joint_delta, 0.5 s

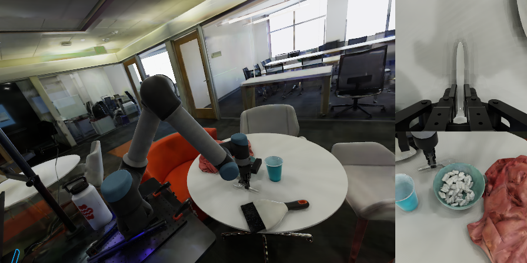R joints -216 -52 114 -152 -90 40, 520 -208 31, 0 0 -100, -97 -24 0, 8. Camera -10 -659 679, 53 76 -37, 74 -63 -24

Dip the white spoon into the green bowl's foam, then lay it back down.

R595402511464359581492
